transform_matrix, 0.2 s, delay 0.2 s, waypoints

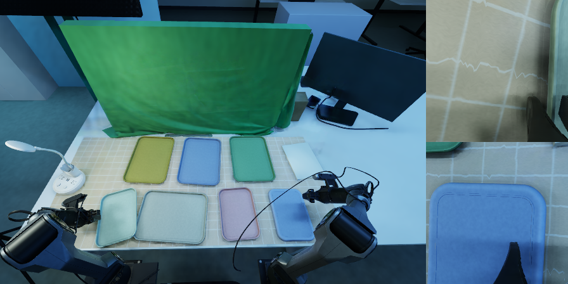R 281 -500 87, 35 19 -92, 5 -98 -18, 63. L 196 466 30, 27 -17 -95, 27 -93 24, 23. Camera -43 -36 870, 63 -2 -78, 0 -100 2
right matrix: 0.934 0.052 0.353 0.281 -0.016 -0.982 0.188 -0.500 0.356 -0.181 -0.917 0.087; gripper: 0.063
left matrix: 0.925 0.267 0.271 0.196 0.320 -0.932 -0.171 0.466 0.207 0.245 -0.947 0.030; gripper: 0.023

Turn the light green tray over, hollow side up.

right matrix: 0.934 0.056 0.352 0.282 -0.012 -0.982 0.189 -0.499 0.356 -0.181 -0.917 0.087
left matrix: 0.930 0.253 0.266 0.195 0.306 -0.934 -0.184 0.460 0.202 0.253 -0.946 0.023; gripper: 0.000
